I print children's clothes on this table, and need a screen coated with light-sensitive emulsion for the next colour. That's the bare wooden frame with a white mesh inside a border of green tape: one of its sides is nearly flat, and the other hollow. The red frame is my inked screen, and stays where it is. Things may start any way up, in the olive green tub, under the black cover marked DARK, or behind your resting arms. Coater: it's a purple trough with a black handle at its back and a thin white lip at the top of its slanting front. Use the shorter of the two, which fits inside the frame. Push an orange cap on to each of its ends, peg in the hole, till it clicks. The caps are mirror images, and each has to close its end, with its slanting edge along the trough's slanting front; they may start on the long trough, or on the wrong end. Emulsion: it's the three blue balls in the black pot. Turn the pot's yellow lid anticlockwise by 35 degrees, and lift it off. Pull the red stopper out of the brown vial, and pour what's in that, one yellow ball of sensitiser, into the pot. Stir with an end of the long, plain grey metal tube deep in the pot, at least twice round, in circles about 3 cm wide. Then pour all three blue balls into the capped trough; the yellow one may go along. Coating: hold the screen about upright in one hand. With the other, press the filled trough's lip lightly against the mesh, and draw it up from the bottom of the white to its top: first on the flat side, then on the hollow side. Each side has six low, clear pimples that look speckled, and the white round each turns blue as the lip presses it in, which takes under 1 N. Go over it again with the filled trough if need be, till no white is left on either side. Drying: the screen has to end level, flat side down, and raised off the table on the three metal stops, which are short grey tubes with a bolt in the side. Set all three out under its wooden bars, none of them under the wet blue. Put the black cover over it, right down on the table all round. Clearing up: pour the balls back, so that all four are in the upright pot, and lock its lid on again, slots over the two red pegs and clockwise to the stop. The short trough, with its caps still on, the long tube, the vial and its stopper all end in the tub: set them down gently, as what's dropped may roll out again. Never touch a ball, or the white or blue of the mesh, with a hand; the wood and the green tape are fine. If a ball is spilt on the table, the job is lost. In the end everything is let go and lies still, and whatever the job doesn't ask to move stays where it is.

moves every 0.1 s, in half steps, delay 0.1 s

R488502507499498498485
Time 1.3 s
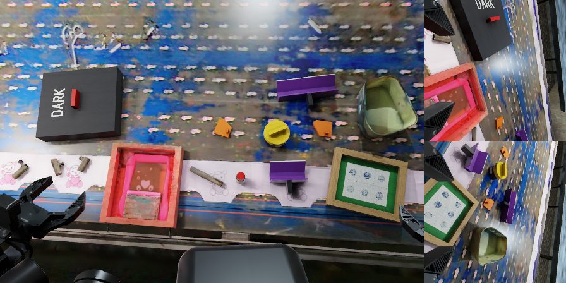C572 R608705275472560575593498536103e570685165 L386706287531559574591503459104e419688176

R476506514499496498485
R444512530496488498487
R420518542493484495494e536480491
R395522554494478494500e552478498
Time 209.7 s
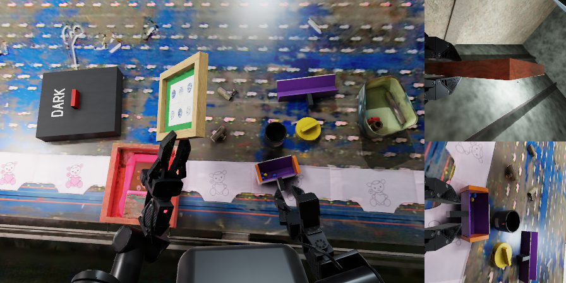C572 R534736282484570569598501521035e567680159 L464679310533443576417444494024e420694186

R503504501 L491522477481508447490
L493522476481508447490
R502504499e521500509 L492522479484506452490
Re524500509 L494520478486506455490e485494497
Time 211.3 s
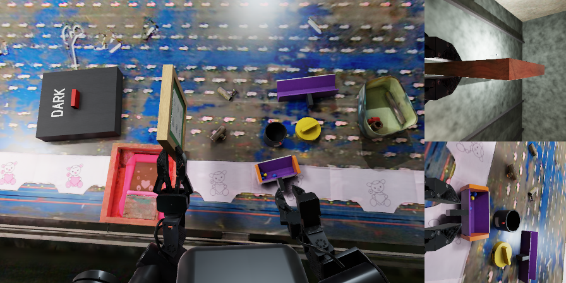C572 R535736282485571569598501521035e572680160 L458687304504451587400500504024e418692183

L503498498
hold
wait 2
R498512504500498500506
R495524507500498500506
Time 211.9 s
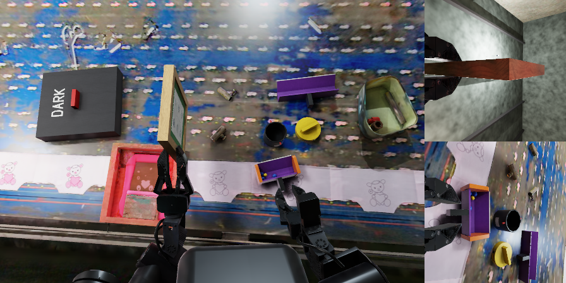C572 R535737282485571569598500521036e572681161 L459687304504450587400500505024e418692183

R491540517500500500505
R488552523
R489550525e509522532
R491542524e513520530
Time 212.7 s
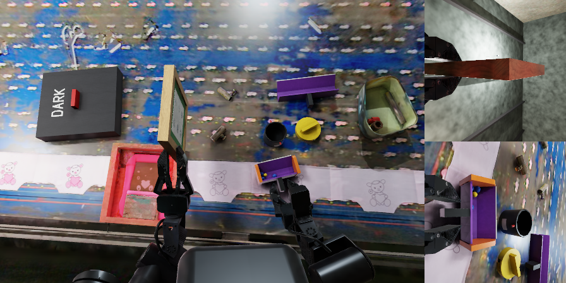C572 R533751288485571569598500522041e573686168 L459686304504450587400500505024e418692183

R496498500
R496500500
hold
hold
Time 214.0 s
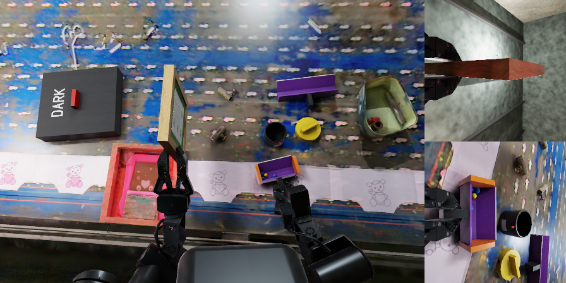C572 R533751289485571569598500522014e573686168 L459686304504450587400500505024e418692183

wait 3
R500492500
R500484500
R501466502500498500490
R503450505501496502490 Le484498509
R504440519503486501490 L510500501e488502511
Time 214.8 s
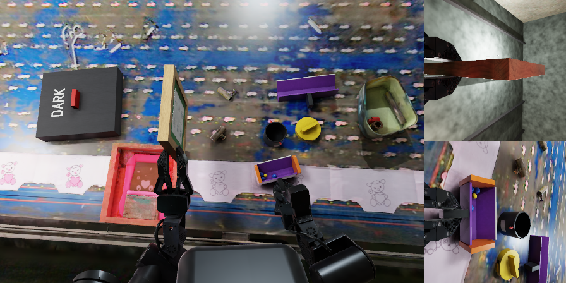C572 R532748288483572568597501523014e574686169 L459686304504450587400500505024e418692183

R504438528502478499490 L522498501
R509436543502466496490 L546498499
R508438553504456495490e593502596 L563498498
R516440563506454494490 L581500497
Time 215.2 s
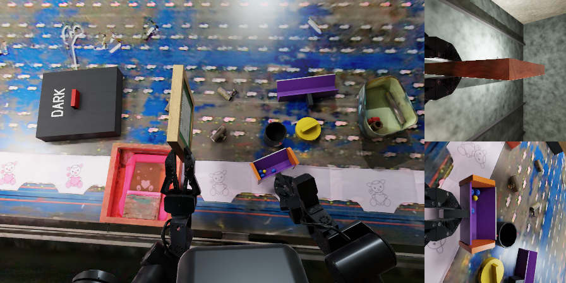C572 R531738291469573561590503543014e583687179 L466686303505450586400499505024e419693184

R516442560504452495490 L587500498e537518520
R518446559503452494490 L591500498e531518530
R517446562503454494490 L597496497
R513446557504452495490 L587498498
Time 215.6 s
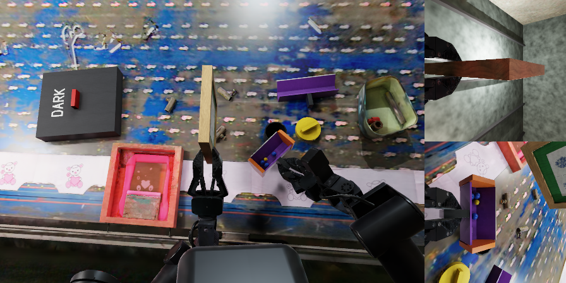C572 R532728301450573547570502572014e602681201 L484687302505450587400499505024e427697188

R513446557504452495490 L576498500e534514531
R513452555501452495490 L552500502e508512534
R512450556502452496490 L539494500
R510450557502454496490 L516498500
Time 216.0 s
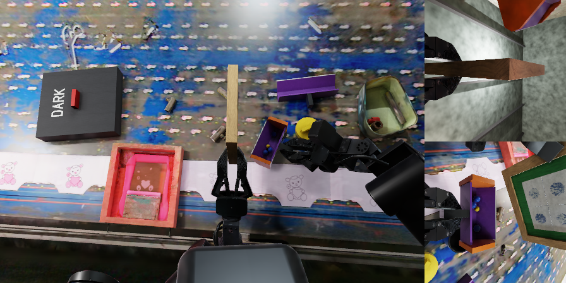C572 R533718310438574526539501592014e613670220 L497686302504450587400500505024e433699193

R509450555502454496490 L504500500e480506525
R496456549502464496490 Le470506531
R483464542503472498490 L503496501
R469476523503482501490 L501496502
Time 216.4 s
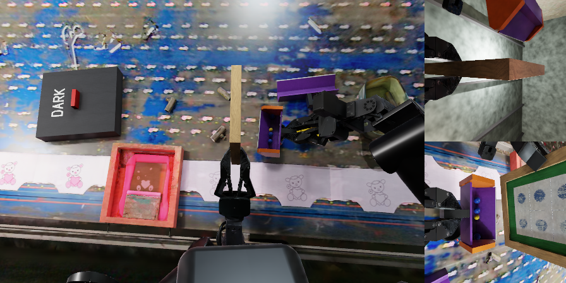C572 R534711318435576506511501599014e611665236 L499687301504450587400500505024e431700196

R467486515500494500490
R472494504 Le481502523
R479494503 Le477502527
R492496502 L503496501
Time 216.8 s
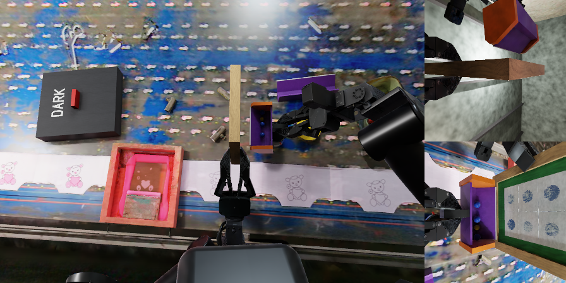C572 R528709320435576503505501600014e608665242 L499687302504451587400500504024e429700199

R496496500
R498496501
R498496501
R498496501
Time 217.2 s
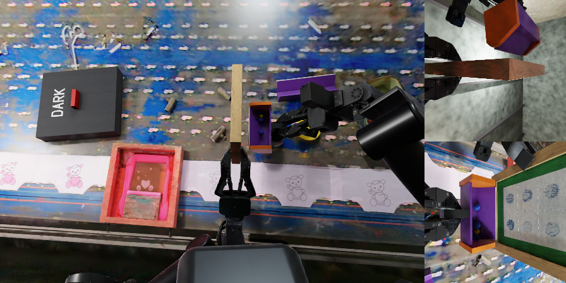C572 R528709320435576503505501600014e607666243 L499686302504450587400500505024e428700200

R498496501
R498496501
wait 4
R493502500
R488504500503498501490
R481506499
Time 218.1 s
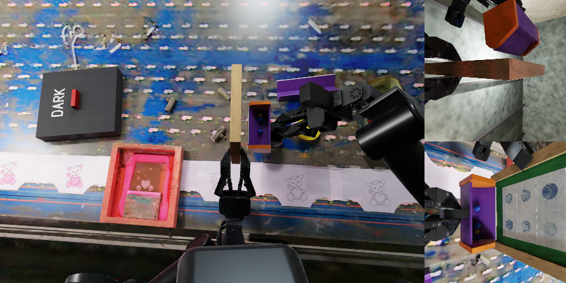C572 R527708321435576503505500600014e607666243 L499686302504450587400500505024e428700200

R477510497
R475510496
R477504497
R480500498
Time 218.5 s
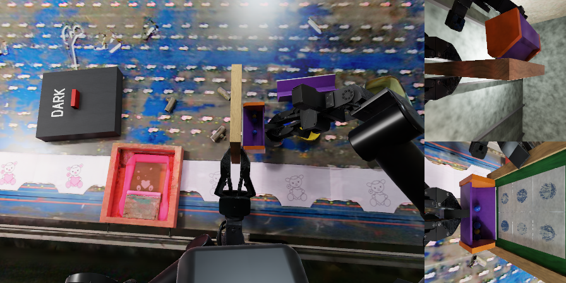C572 R523709321434575503504500600014e605667244 L499686302504450587400500505024e428700200

R481500499
R487490501
R488478500
R492468498 L505500497
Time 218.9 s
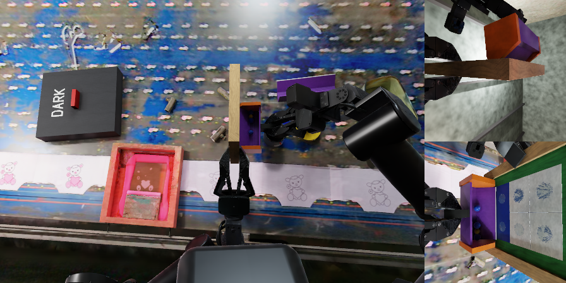C572 R521709321435576503505500600014e604667246 L498686302503450587400500504024e427700201

R492462498 L505502497
R492458498 L505502497
R492456498 L505502497
R492456498 L505502497
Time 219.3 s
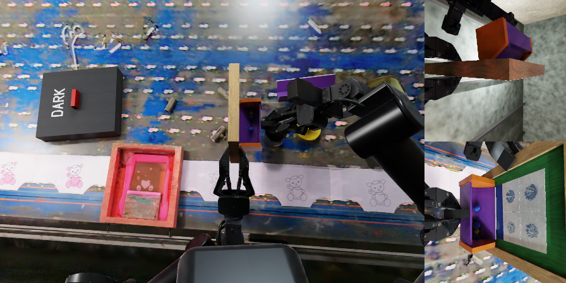C572 R520703321435576503506500600014e604666247 L498686302503450586400500504024e427700201

R494456497 L505504497
R494458497 L505506497
R494458497 L505506497
R494458497 L505506497
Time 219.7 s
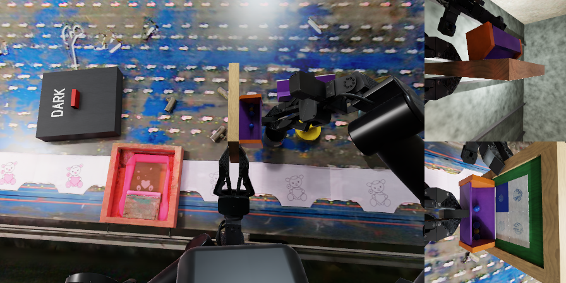C572 R520696321435576503505500600014e604663249 L498685302503450586400501504024e427700201

R495458499e496496509 L506506499
R495460499e494496510 L506506499
R493460500 L505506497
R492458498 L505506497
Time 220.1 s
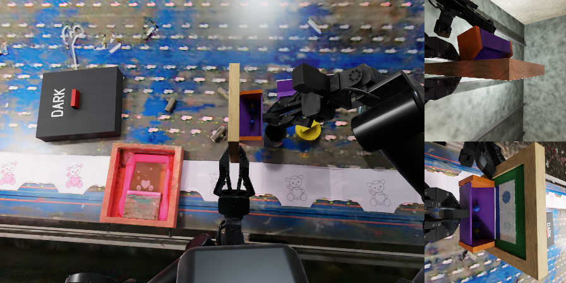C572 R520689321435576503505500600014e604662251 L498685302503450586400501504024e427700201

R492458498 L505506497
R495460499 L506506499
R495460499 L506506499
R514470496 L506506499
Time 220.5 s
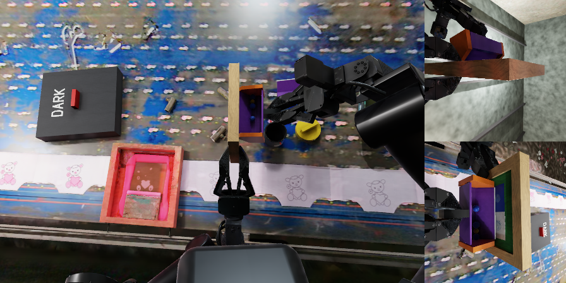C572 R520682321435576503505500600014e604659253 L498685302503450586400501504024e427700201

R533478497 L503506498
R559496498 L502506499
R572512497 L497502502
R581540497 L497502502
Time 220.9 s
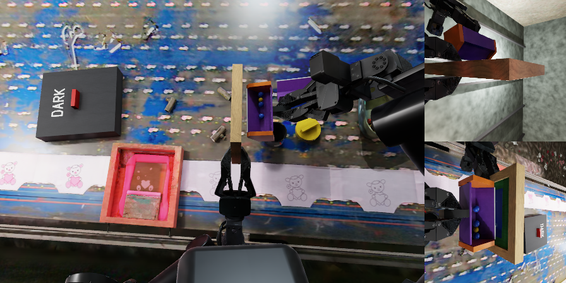C572 R527678320434575503503498600014e608657250 L499686302505450587400500505024e428700200

R581560497
R585576495 L496502500
R585578495 L496502500
R571564496 L497502502
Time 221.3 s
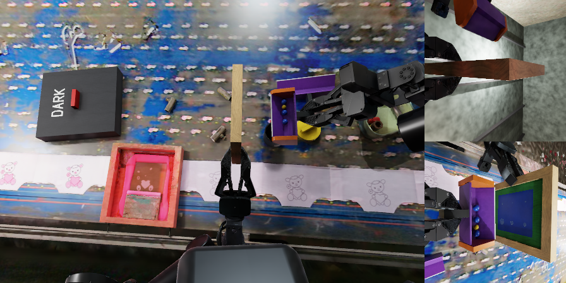C572 R543688320434575503503498600014e614657240 L499686302505450587400500505024e428700200

R557552495
R530528496
R513514499
R504504500
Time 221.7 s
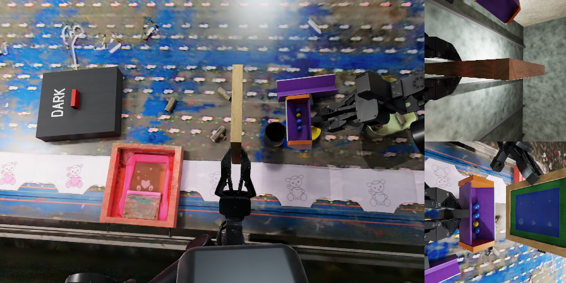C572 R551696319434575503504499600014e616658235 L499686302505450587400500505024e428700200

R504502500
R503502498
R503502498
R503502498
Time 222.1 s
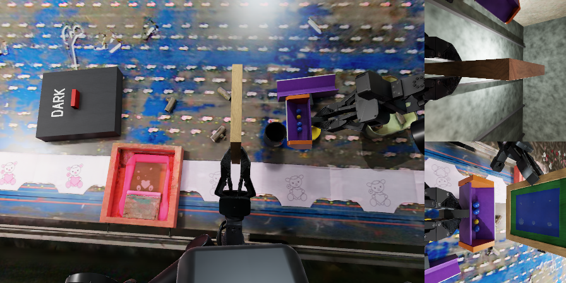C572 R552696319434575503504499600014e616658235 L499686302505450587400500505024e427700200

R503504498
R502504499
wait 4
L499498503501500506490
L499496505505500513490
L498488513510502529490
L499484522512502541490
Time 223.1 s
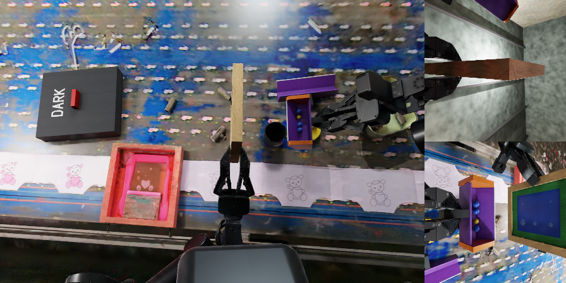C572 R552696319434575503504499600014e616658235 L499686303508449586400492505024e426700201

L493478525516500548490
L494478526518500552490
L492480530519500553490
L492480530520500555490
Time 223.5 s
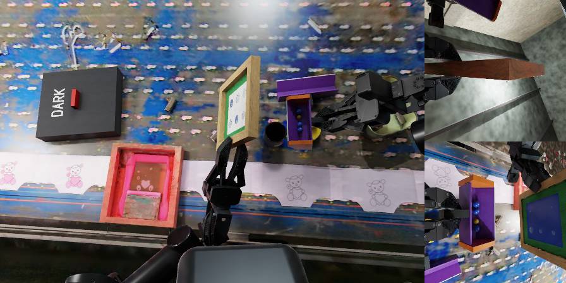C572 R552696319434575503504500600014e616658235 L499683308528447580410458503024e416698204

L492484530520500555490
L492486530519500553490
L492490530519498553490
L491492528520500555490
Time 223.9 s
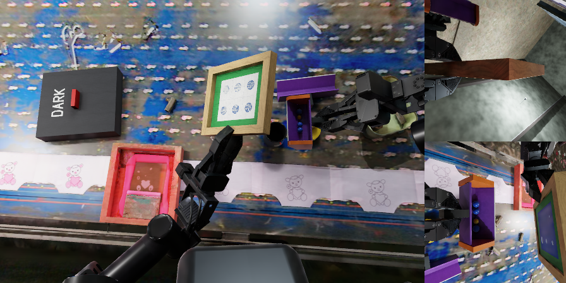C572 R552696319434575503504500600014e616658235 L499682313549452573434425496024e406694208

L492496530520500555490
L490496531520498555490e461478525
L490494531519500553490e466478525
L489494532520500551490
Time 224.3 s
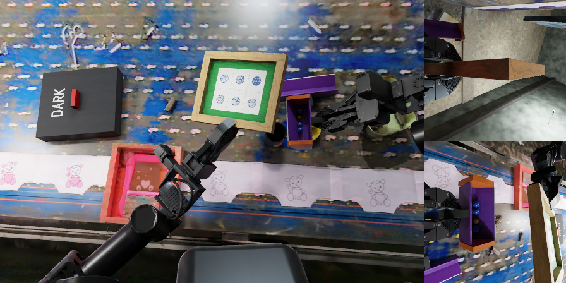C572 R552696319434575503504500600014e616658235 L498683319566467567469406485024e397690214

L490494534521500552490
L491492533520498555490
L490490534522498554490
L490488534521500552490
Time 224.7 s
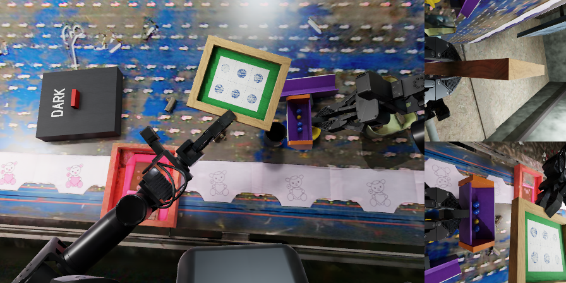C572 R552696319434575503504499600014e616658235 L497685325576488564508404473024e390684221

R509500499 L492490535521500552490
R515500498 L492488535522500554490e483474542
R528502500 L492492535521500552490
R538502501 L491490536523500551490
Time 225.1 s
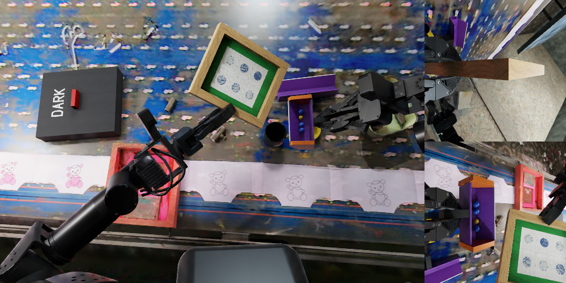C572 R554697319434575503504499600014e616657234 L496687330577511563544419461024e386678229

R528512509501508502490 L492500535521500552490
R513522518501514502490 L494506534520500551490
R482540529498520501490 L495518535521500548490
R460550539498526501490 L495524535521500548490
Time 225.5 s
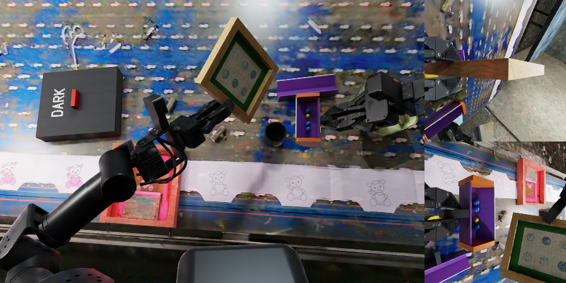C572 R558700323435575509511498599014e616658233 L495692336569532566570447452024e385674238

R439556538498524501490 L497538534518500547490
R434556538498526501490 L498542533517500546490e531512538
R431556540498526501490 L499542531516500539490e534516531
R431554540498526501490 L502538527515500533490
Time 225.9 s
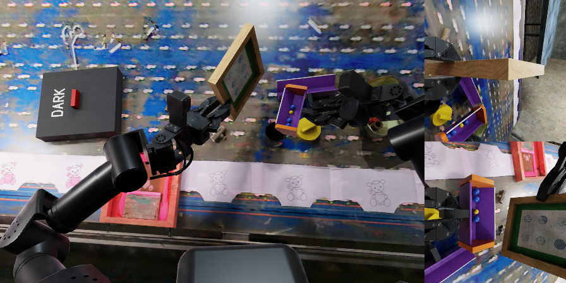C572 R548712332438576522532499595014e610666237 L493703342555546570583482447024e389675246

R431552540498524501490 L500528521510500525490
R432548542501524502490 L504514514506500515490
R437538539501520502490 L502498511506498506490
R442530531498514501490 L501494506
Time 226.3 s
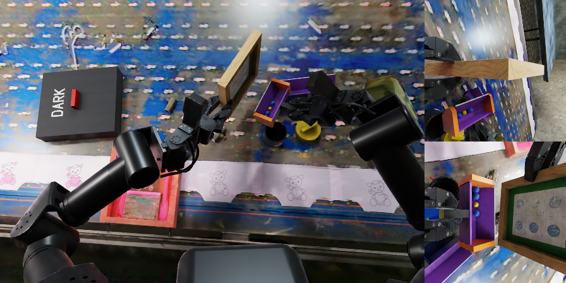C572 R536723342444576533549499587014e600675242 L493709344547551572584499446024e393676250

R452514528498508501490 L499492505
R459500526 L500492504
R474496520 L500492504
R484496512 L500492504
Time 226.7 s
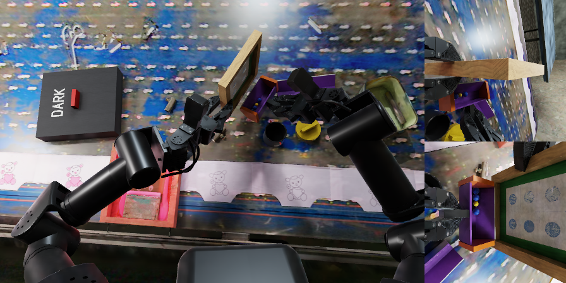C572 R527727346445576535554500584014e592679247 L493710345547551573584500446024e394676250

R492494507 L500490504
R496494505 L500490504
R499496503 L500492504
R499496503 L500492504
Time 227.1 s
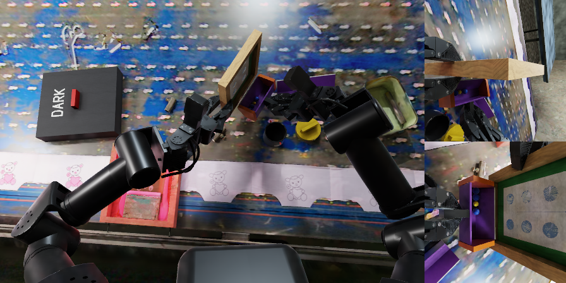C572 R526727347445576535554500584014e591679248 L493709345546550573584500446024e394676250

R498496501 L500492504
R498496501 L500492504
R498496501 L500492504
R498496501 L499494503
R498496501
R498496501
R499496503
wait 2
